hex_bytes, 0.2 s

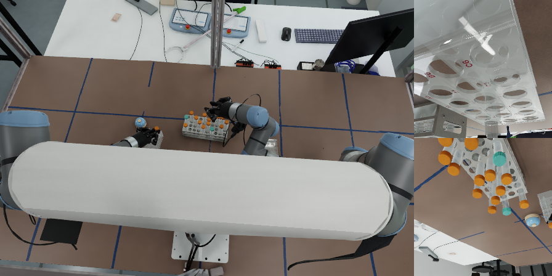R 15 1090 658, -61 61 51, -64 1 -77, 36. L -264 1291 631, 48 57 66, -80 -2 60, 15. Camera 1394, 0 91 42, 100 0 0

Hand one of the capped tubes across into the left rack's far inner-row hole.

8068028017FA7FF806969800800800800800800FFF
